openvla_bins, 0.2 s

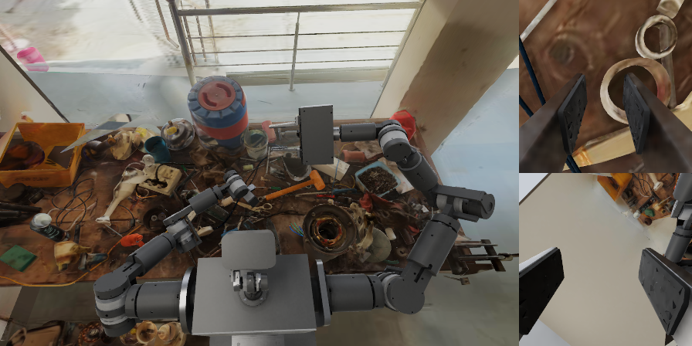R 43 -100 770, -98 3 21, 10 95 29, 55. L -49 124 1351, 22 37 90, 65 63 -42, 27. Camera 1226, -3 -53 -85

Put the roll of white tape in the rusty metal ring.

128 128 128 128 128 128 165 128 129 128 127 126 128 0
